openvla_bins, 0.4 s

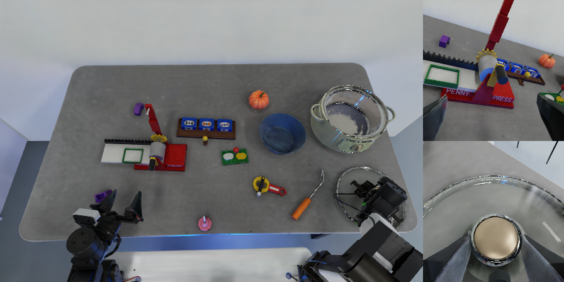R 561 181 880, 56 -11 82, 65 67 -36, 46. L -251 159 765, 26 -72 64, 91 -3 -41, 88. Camera 914, 0 -47 -88

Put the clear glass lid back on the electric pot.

128 109 72 127 126 127 0 128 128 128 128 128 128 255
